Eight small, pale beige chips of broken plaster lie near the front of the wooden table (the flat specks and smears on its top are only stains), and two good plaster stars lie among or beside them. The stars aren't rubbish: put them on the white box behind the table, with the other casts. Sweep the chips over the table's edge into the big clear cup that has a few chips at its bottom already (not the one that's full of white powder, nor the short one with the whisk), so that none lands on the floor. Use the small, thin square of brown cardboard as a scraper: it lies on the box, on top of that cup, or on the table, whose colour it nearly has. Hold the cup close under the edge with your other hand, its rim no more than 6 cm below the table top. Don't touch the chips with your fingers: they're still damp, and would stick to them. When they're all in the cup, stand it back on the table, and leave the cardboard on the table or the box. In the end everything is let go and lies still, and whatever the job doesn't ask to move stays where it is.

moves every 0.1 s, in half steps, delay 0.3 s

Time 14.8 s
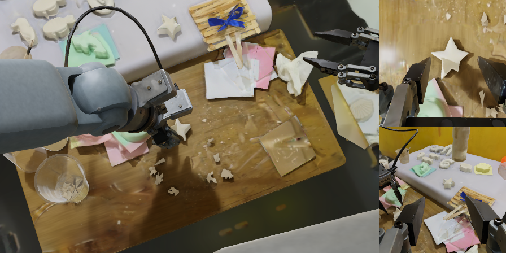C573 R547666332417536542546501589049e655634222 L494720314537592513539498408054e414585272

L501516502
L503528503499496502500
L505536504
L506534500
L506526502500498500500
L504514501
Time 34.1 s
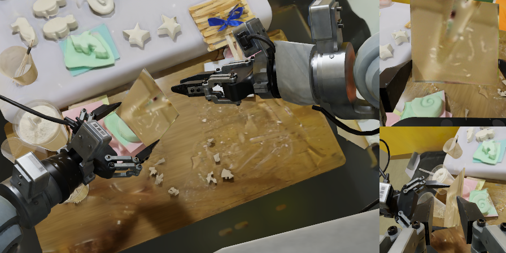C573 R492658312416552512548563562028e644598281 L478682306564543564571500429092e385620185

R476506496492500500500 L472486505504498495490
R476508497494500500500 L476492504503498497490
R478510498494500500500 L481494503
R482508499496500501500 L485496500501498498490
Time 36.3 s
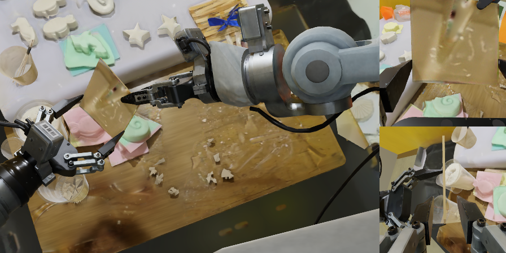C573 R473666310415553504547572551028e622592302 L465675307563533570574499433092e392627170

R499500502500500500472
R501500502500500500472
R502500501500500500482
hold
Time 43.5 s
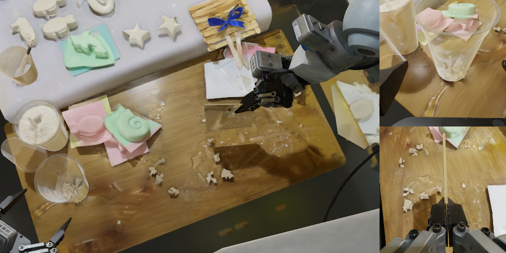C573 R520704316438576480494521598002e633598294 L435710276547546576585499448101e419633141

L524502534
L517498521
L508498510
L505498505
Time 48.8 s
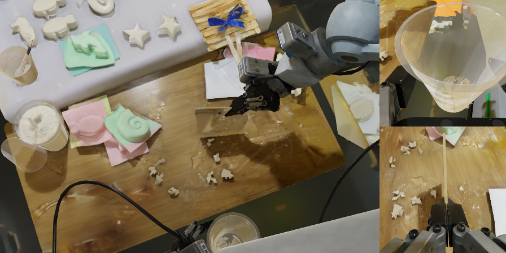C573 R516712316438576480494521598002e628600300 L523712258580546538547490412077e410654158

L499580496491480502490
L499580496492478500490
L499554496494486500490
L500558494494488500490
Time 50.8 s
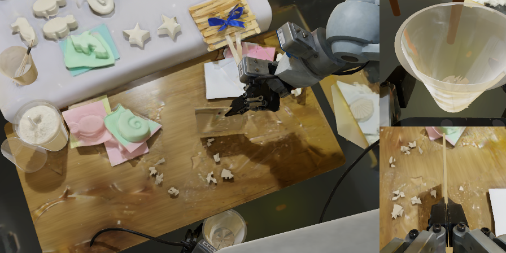C573 R516712316438576480494521598002e628600300 L520752266557551565579489440077e438669148

L495502509
L497502503
hold
hold
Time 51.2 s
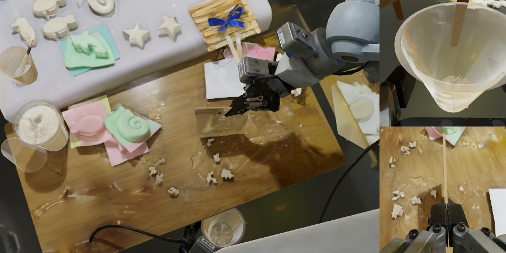C573 R516712316438576480494521598002e628600300 L519752268556550566579491439077e439670149

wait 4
R502504501
R504508501
R504510501
R502510499
R501510498
R501510498
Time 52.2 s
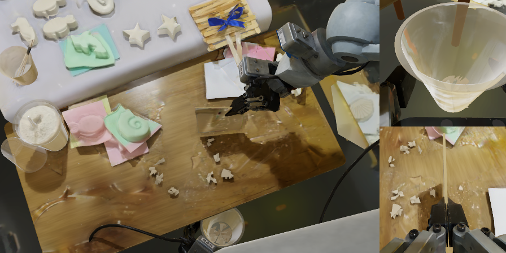C573 R516712317438576480494521598002e627600301 L519753268556550566579491440077e439670149

R501510498
R502508499
R501508498
R501508498
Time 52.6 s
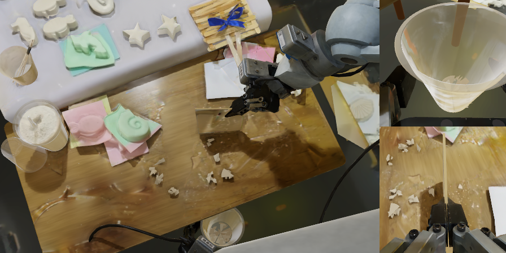C573 R516714317438576480494521598002e627601301 L519753268556550566579491440077e439670149

R500500500
hold
hold
hold
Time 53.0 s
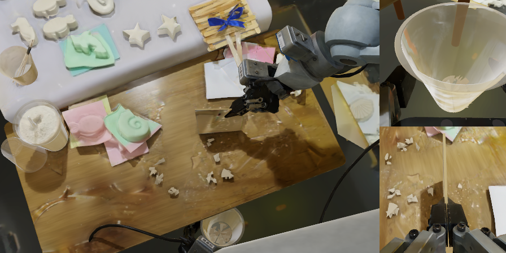C573 R516715317438576480494521598002e627601301 L519753268556550566579491440077e439670149

R502498492
R503498482
R504498462
R504498447
R504498439
R502496438
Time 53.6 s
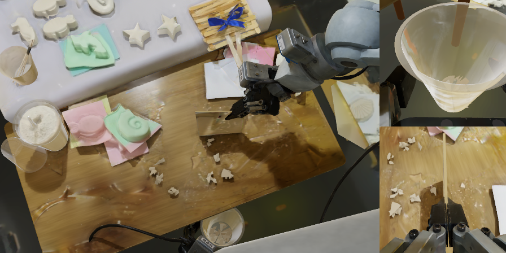C573 R516715315438576480494521598002e628601301 L519753268556550566579491440077e439670149

R504498439
R503498437
R503498437
R503496437
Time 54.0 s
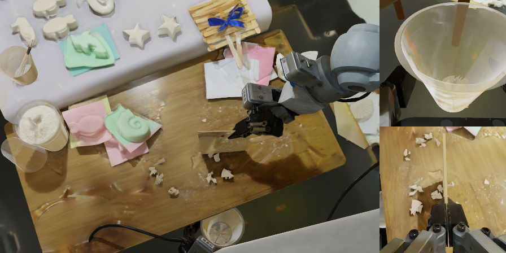C573 R517715303439576480494521598002e632602296 L519753268556550566579491440077e439670149

R504496439
R502498438
R502498438
R502496438
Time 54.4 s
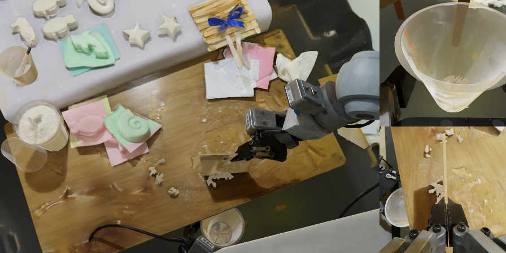C573 R519715291439576480494521598002e636603292 L519753268556550566579491440077e439670149

R503496445
R501496451e518516478
R502498457e518516480
R501498459
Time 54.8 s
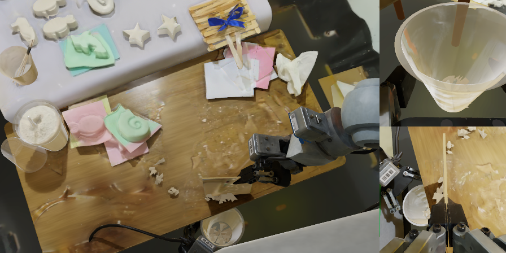C573 R519715282439576480494521598002e639604289 L519753268556550566579491440077e439670149

R501486465
R501476467
R499460481
R499450489
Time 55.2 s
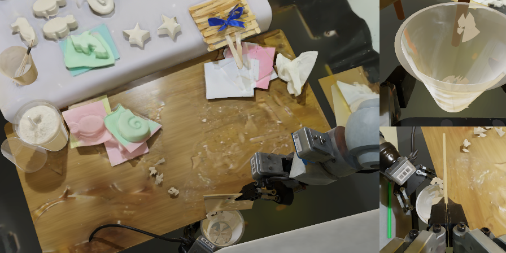C573 R520714274439576480494521598002e642606285 L519753268556550566579491440077e439670149

R496466499
R494486498
hold
hold
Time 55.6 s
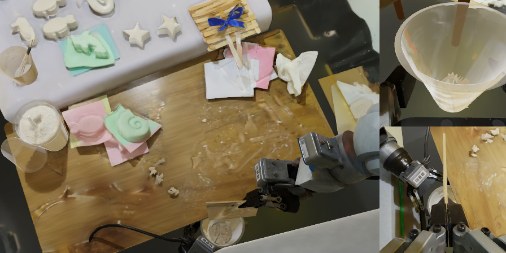C573 R520707271439576480494521598002e646606278 L519753268556550566579491440077e439670149

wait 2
R479498517500496500498 L494500498
R457500534500492500498 L489500495
R449502550502488499498 L482500491
R446504552500488500498 L478500488
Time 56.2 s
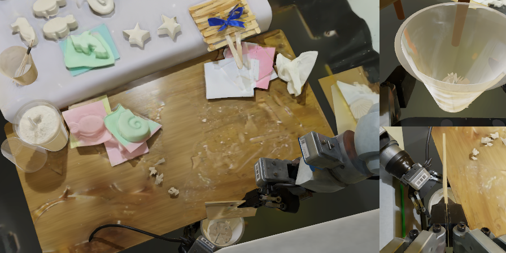C573 R518706271439576479493522597002e643605282 L519753268556550566579491440077e438670149

R443502555502490501498 L477500487
R462504541502494501498 L484500491
R462502539500492500498 L482500489
R453502543498490499498 L478498488
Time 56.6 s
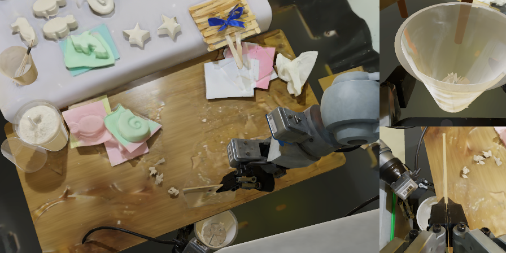C573 R509706279440576474486522597002e632600296 L515753267556550567579492440077e436668149

R441500556502490501498 L475500487
R459502543502494501498 L484498491
R460502541502494501498 L482498489
R452502545500492500498 L478498488
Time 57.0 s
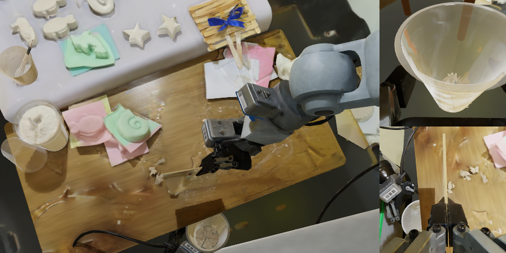C573 R500706287442576470480522595002e620599306 L510753266556550566579492440077e434666148

R441500554502490501498 L475500487
R459502545502494501498 L484500489
R459508543500494500498 L481500486
R455514544498492499498 L473500484
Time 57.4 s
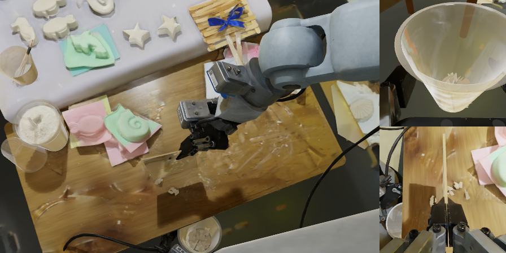C573 R491706294444576467474522594002e609599313 L506753264556550567579492440077e431663148

R457512544502492501498 L475502487
R479530525 L482502489
R496546505 L486502490
R511538474 L492502492
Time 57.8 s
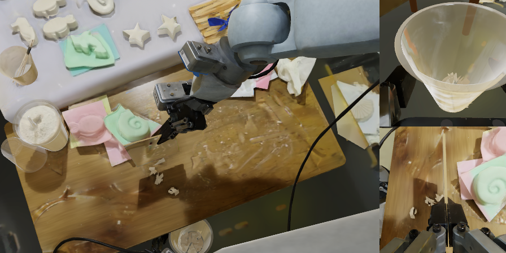C573 R481708303447576463467521592002e597601318 L501753262556550567579492440077e428660147

R520520458 L498502493
R524506442 L501500496
R525504440
R525500439e532508490
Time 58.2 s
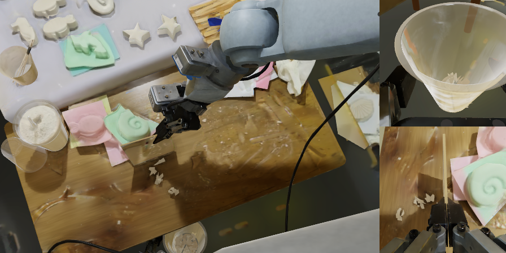C573 R481714300446576464467520592002e596604319 L499753261556550567579492440077e427659147

R525498440e532508490
R523498438
R524500436
R526502437
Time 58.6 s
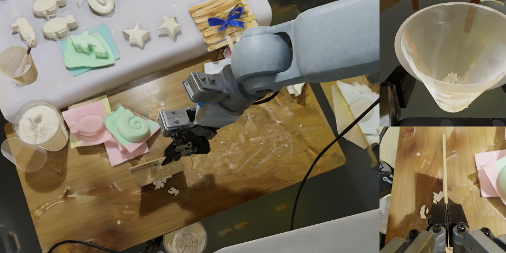C573 R485714290447577464467520592002e600604318 L499753261556550566579491440077e427659147

R526502437
R525502440
R523500446
R519500453
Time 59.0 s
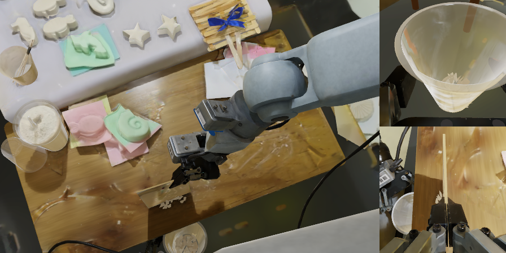C573 R489714279446576464467520592002e604605316 L499753261556550566579491440077e427658147

R518500459
R516492463
R512486470
R507488481
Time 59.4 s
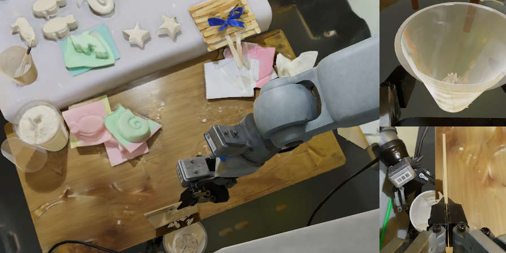C573 R493714269446576464467520592002e607606315 L499753261556550566579491440077e427658147

R504486493
R502482501
R501482502
R502482501
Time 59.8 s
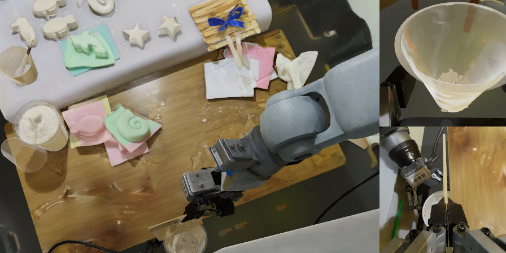C573 R495712264447576463467521592002e609605314 L499753261556550566579491440077e427658147

R502484501
R500484500
R500486500
R500490500
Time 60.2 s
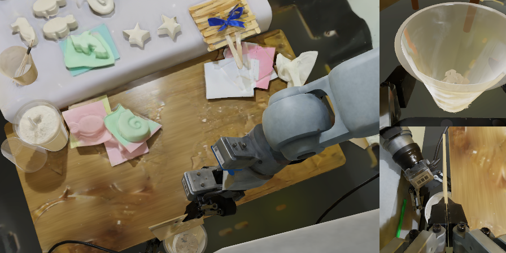C573 R495709264447576464467521592002e611603313 L499753261556550566579491440077e427658147

R499496502
hold
hold
hold
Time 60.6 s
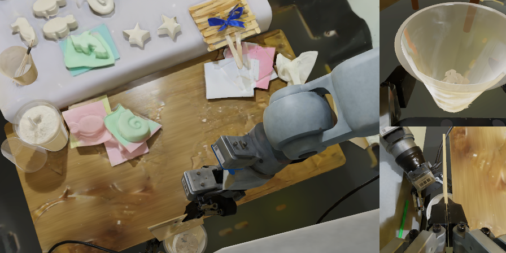C573 R495707264447576464467521592002e612602312 L499753261556550566579491440077e426658147

R506502508494504498498 L502498492497500497490
R510504515488506499498 L506496485491500495490
R516510531478510496498 L509492474483500493490
R522516539470514496498 L513488468477502492490
R525520551468518495498 L514488471484512491490
R528522549469518493498 L512488478494522492490
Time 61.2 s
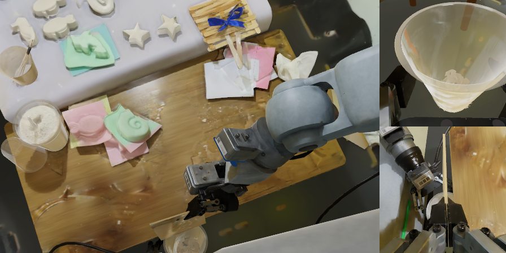C573 R497707265447574460469527591002e613603311 L500753259557552564579486440077e425657147

R526520549469516493498 L504496485500530492490
R526520549469516493499 L501502490502536492490
R527522551469518493498 L498500491504534493490
R528522549469518493498 L500492494504530493490
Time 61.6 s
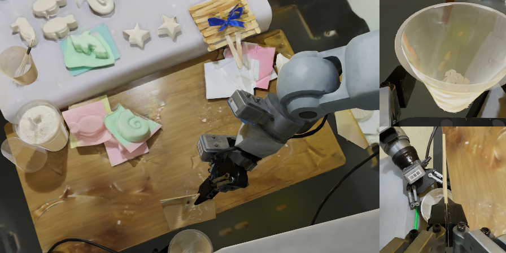C573 R502709274444564447480552583002e617607310 L504750252569552549568474432077e419655151

R530524550469516493498 L498472493504516495490
R530524548469516493498 L493452496505506497490
R527524545471516494498 L498434493505502495490
R526522540472514494498 L497426497505500495490
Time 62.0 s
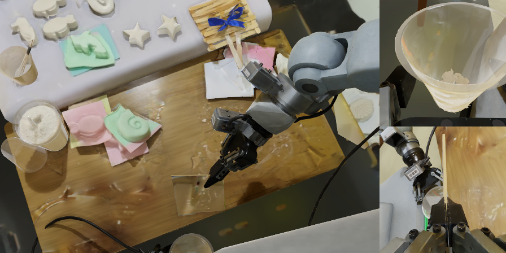C573 R506711282440554441490568572002e617611310 L504748250580548536553473419077e412656157

R519518530481510495498 L499444498
R516518525485508496498 L501442498506500500490
R514514523482508497498 L498432499507498498490
R518518526481510495498 L500422500507498498490
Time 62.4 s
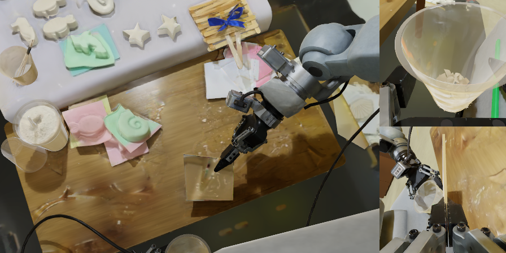C573 R511714291436543437500583556002e615617311 L503735249582545536551474418077e406646158

R514514518488506497498e478502513 L501452498
R510520509494502498498e473500515 L501448498507500498490
R507526506494502498499 L496438499509500498490
R508530508494504498498 L498424499509500498490e497438489
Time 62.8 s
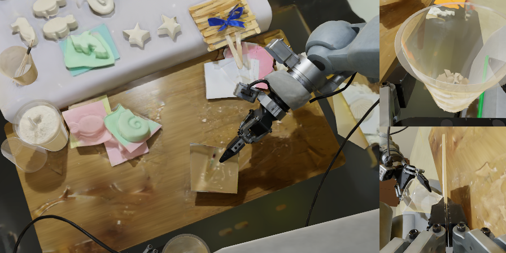C573 R513716295433537436504588547002e614620312 L502724249582543539551477417077e402636158

R507522504 L500450500e506464485
R502518501e478502511 L488462522506500502490
R500520500e473502513 L476462543509502505490
R503518497 L479468538509502505490
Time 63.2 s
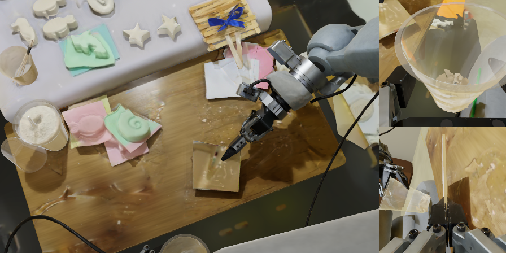C573 R514720296432535436505590543002e610622314 L502712249582540541551481416077e400627158

R504510501 L478488542507502506490
R501504498 L471500554506502510490
L462500570509504513490
Re483492508 L472500548506502508490
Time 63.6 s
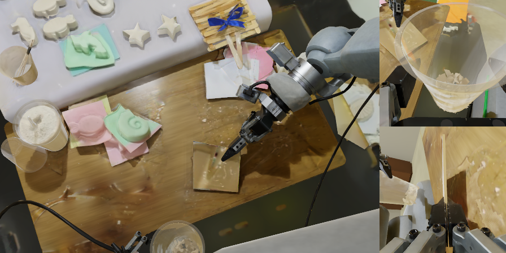C573 R514722297432535436505590543002e607622315 L498706255582540542551486415077e400625158

Re481490509 L472504548506502508490
L471506554506502508490
L467504559508504508490
L474506543505502505490
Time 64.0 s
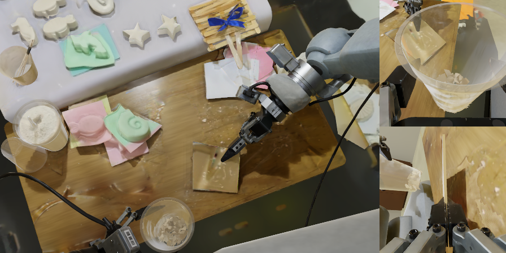C573 R514723296432535435505590543002e605622316 L493705266580543542549492413077e394627166

L478512533503500505490e485502533
L484518527e484498535
Re483490508 L487518523503500503490
Re483490508 L489516518
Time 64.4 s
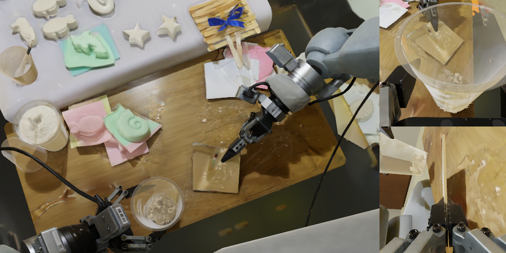C573 R514723296432535436505590543002e604621317 L489706274579544541548497412077e390627175

L489514516
L490510512
L493510510
L495512509
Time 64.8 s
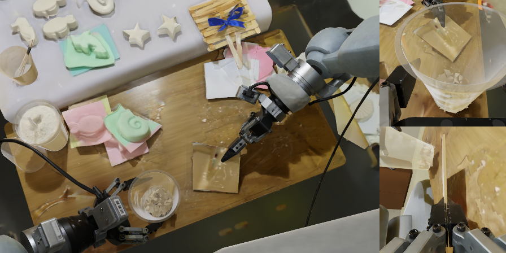C573 R514723296432535435505590543002e603620317 L487709278579545542547498412077e388627180

L495514511
L495510509
Re488494505 L496506507
Re488494505 L497502503
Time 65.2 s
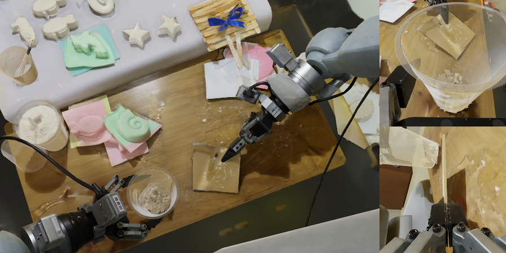C573 R514723296432535436505590543002e603620317 L486711279579545542547498412077e388630180

L497502503
L498502501
L498502501
hold
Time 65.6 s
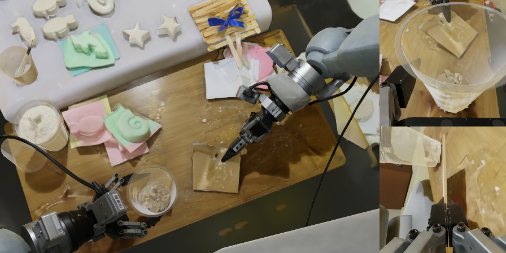C573 R514723296432535436505590543002e601619318 L486712280579545542547499412077e389632179

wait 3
R500500500500500500515 L499500502500500500525
R500500500500500500514 L500500500500500500525
R500500500500500500512 L500500500500500500521
L500500500499500502507
hold
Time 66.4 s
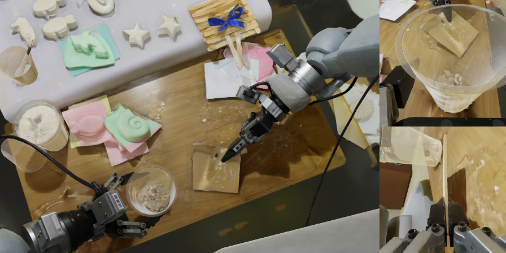C573 R514723296432535436505590543012e601619318 L486712280579545542548499412095e389632179

hold
hold
hold
R505496505 L491496493
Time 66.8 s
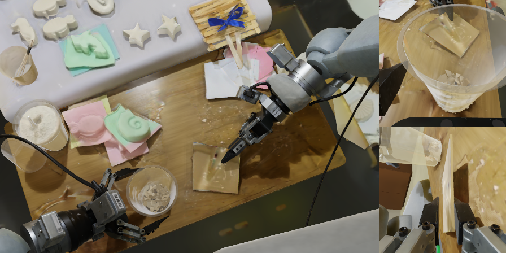C573 R514723296432535436505590543015e601619318 L486712281578546542548499412101e388630180

R511492511 L480490488
R521488522 L464478480
R529486531 L452468470
R522492525 L460474479e550526402
R519486520501500498534 L458470486
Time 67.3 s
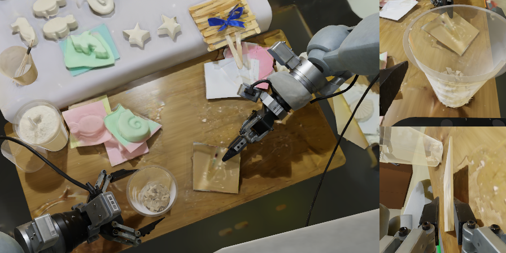C573 R516721298432534435505590543015e602618318 L482710279579546542547499412101e389626178

R520476518499500498534 L456458478
R519470522500500500525 L450458480
R515464514500500500508 L464468488
R512458510 L477480492
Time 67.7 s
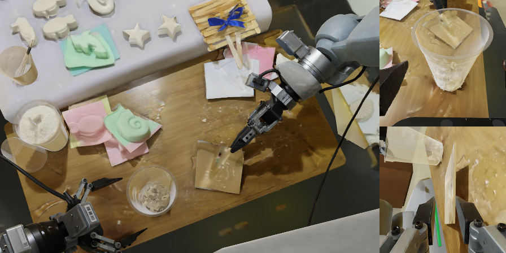C573 R520718303432535435505590543042e603616317 L474703273579546541547498412101e397628163

R507458506 L486486492
R505466504e529486485 L487490494
R506474500e529492485 L491490495
R501482502 L492494498
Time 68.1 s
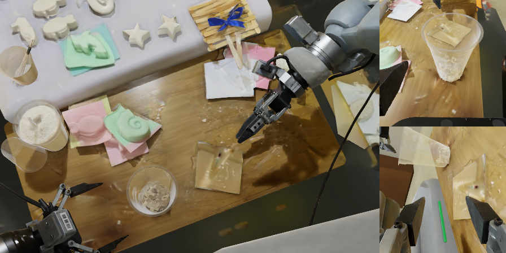C573 R522711305432535435505590543049e606611316 L469698271578546542548499412101e403628155

R500486500 L496498499
R502484501
R502484501
R504484499
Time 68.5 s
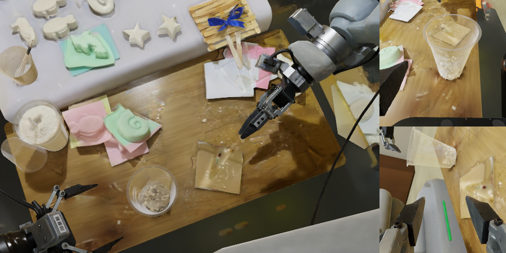C573 R523707306432535435505590543049e609609314 L467697270578546542548499412101e404628154

R504484499
R504488499
R502494499e514502494
R502498499e512506495
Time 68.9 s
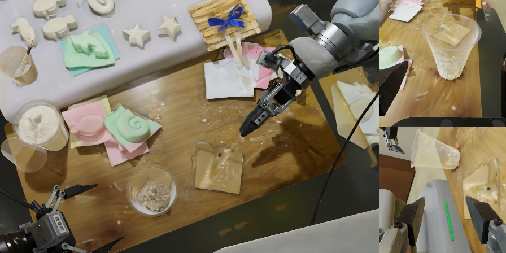C573 R523704306432535435505590543049e610607314 L467697270578546542548499412101e404628154

hold
hold
hold
hold
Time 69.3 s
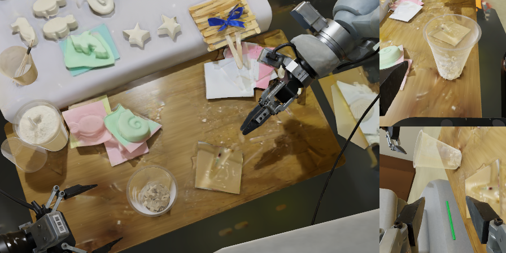C573 R523703306432535435505590544049e612607313 L467697270578546542548499412101e404628153

hold
hold
hold
hold
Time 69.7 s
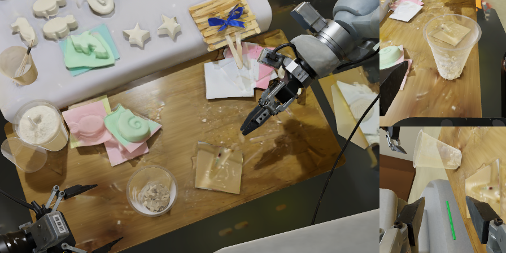C573 R523703306432535435505590543049e612607313 L467697270578546542548499412101e404628153

hold
hold
hold
hold
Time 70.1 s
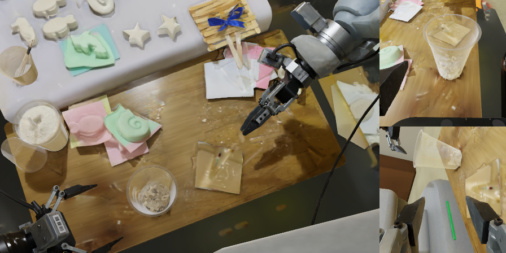C573 R523703306432535435505590543049e612607313 L467697270578546542548499412101e404628153

hold
hold
hold
hold
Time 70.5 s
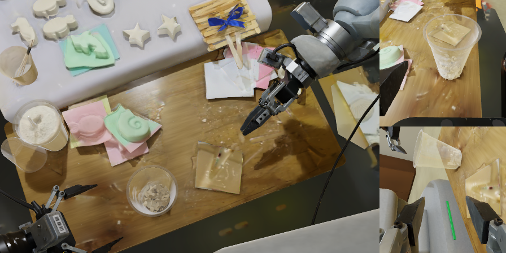C573 R523703306432535435505590543049e612607313 L467697270578546542548499412101e404628153

done
